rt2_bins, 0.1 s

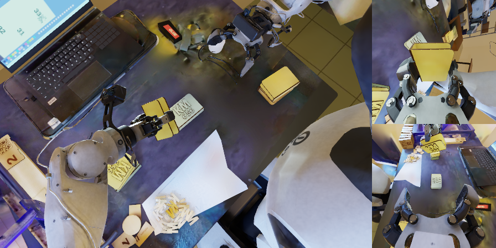R 389 -127 209, 7 92 -38, 100 -7 2, 120. L 399 96 180, -6 -83 -55, -49 -46 74, 76. Camera 180 227 951, 20 -21 -96, -72 -70 0

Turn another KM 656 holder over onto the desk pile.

0 128 138 127 147 126 128 0 127 111 131 106 146 134 179
